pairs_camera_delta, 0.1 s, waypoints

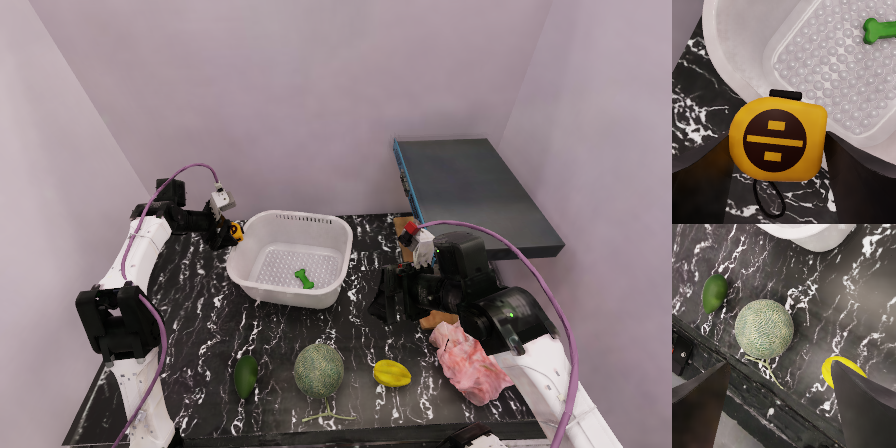R 98 153 606, -59 4 80, 80 -7 60, 76. L -306 24 899, 66 5 75, 51 71 -49, 63. Camera 856, -3 -69 -73

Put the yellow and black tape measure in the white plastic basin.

R: position x=+1 y=+0 z=+0 rotation rx=+0.2 ry=+0.3 rz=+0.1 grip=+1 | L: position x=+46 y=+8 z=-12 rotation rx=-1.6 ry=-2.5 rz=+1.3 grip=-41
